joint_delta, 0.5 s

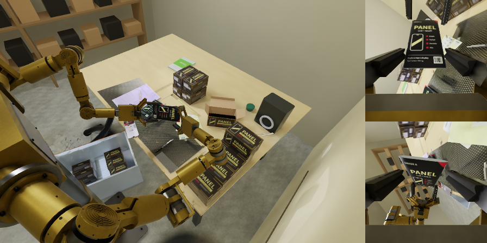R joints -57 77 114 -67 64 94 27, 596 -95 196, 20 90 -38, -35 -30 -89, 91. L joints -15 98 66 -107 -11 77 -100, 556 -7 185, 86 -41 -30, -46 -37 -81, 88. Camera 133 -643 983, 45 47 -76, 72 -69 0

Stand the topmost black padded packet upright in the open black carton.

R512499494519494494487500 L500500500500500500500488
